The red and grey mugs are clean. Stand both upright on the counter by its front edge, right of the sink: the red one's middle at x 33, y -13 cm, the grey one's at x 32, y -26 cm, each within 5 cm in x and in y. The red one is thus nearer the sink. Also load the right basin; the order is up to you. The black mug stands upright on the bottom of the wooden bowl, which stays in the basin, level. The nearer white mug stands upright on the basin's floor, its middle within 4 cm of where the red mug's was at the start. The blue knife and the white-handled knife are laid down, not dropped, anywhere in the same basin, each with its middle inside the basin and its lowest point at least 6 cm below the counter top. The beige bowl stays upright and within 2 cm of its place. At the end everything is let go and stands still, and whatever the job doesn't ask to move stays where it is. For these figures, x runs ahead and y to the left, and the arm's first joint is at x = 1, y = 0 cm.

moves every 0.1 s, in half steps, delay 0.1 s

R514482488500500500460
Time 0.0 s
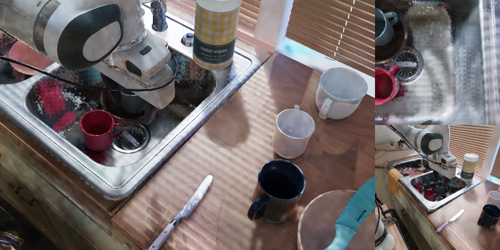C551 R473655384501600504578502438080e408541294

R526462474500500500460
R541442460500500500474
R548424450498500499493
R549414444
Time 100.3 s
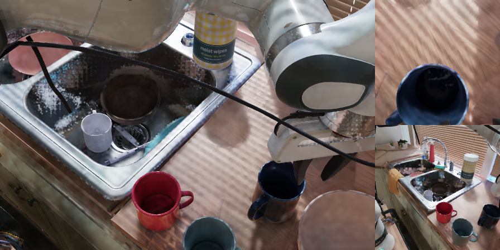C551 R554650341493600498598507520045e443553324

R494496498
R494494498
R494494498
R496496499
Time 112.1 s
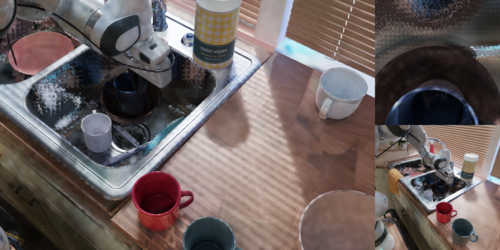C551 R467702443496600503578505437006e420570358

R496510499503498502540
R497508498502498501530
R496506495500500500510
R499504494
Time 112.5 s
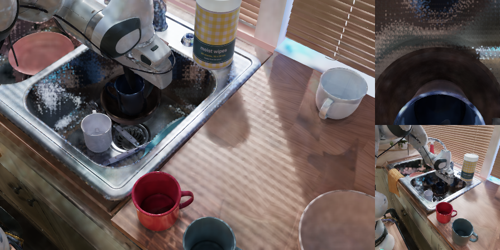C551 R467703444495600505578507438045e421570358

R500502493
R501500496
R501498496
R501498496
R501498496
R501498496
R500498497
R500496497
R500496497
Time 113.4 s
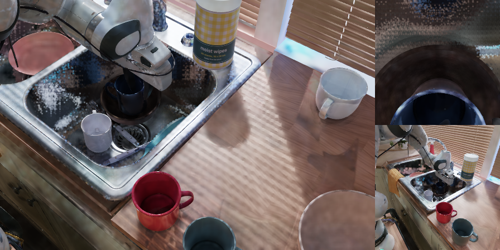C551 R467704444495600505578507438045e421570358

R500496497
R500496497
R498496499
R498496499
R498496499
R498496499
R498466499
R498436499
R497398493
R493370485
R486358468493500500534
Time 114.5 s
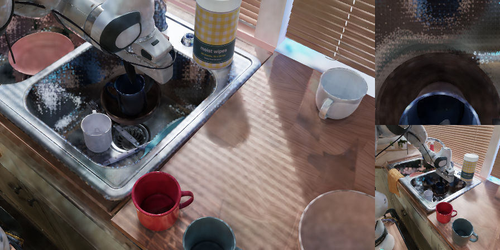C551 R468696445495600507578508438045e420567355

R481356454493500500534
R473366434492500497521
R471376420492500497500
R466386407491500496500
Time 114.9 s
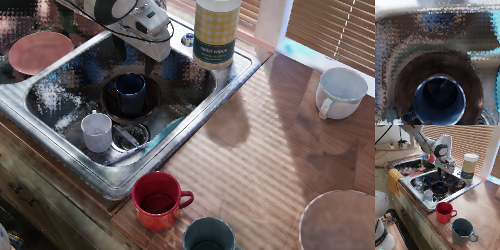C551 R466675441495600506578508438078e419556343

R464390398491502496500
R464392396492502494500
R464390396493502495500
R464390396493502495500
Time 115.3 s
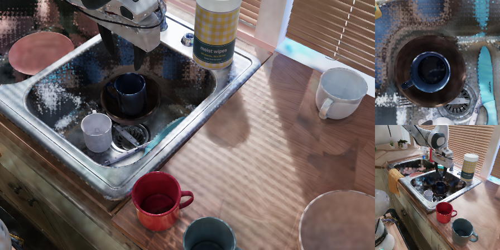C551 R462659428497600503578505438078e419547326

R466388397495502494500
R470396405495502494500
R473404414495502494500
R480434442496502495500
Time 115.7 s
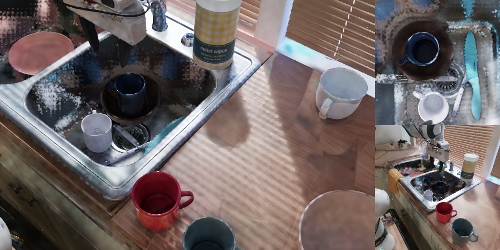C551 R457644414498600501579503438078e421542306

R493460465497502493500
R502484484497502493500
R507496493496502492500
R510496497494502491500
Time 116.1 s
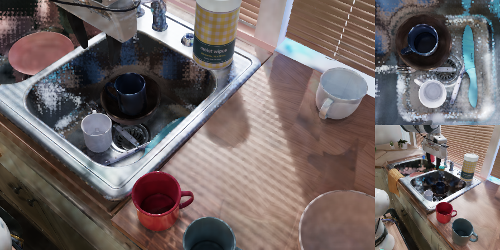C551 R454638409497600502579504439079e422541296

R512494501494502491500
R509492501495502494500
R508492503
R509494504
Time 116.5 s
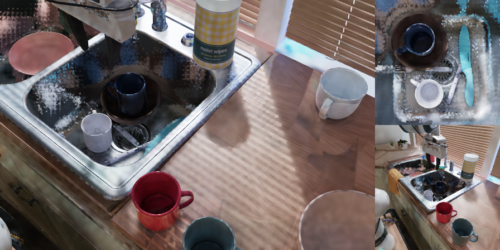C551 R455638408499600501579501438079e422541296

R509496504
R507500505
R505504503
R505506503
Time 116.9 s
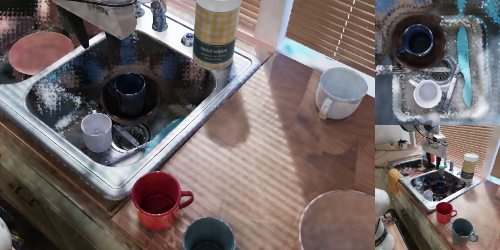C551 R455637408500600500578500438079e422541296

R503504502
hold
hold
hold
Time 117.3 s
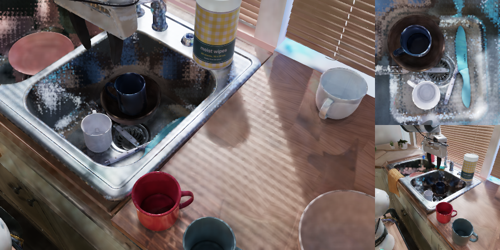C551 R456638409500600499578499438079e422541298

hold
hold
hold
hold
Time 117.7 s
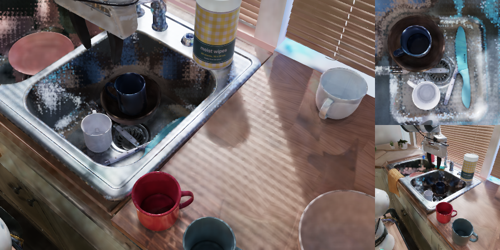C551 R456637409501600499578499438079e422541298

hold
hold
hold
hold
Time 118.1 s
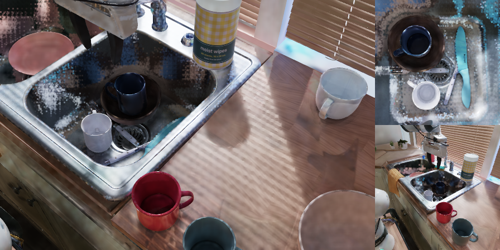C551 R456637409501600499578499438079e422541298

hold
hold
hold
hold
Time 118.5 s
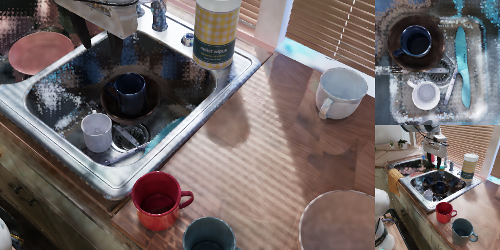C551 R456637409501600499578499438079e422541298

done
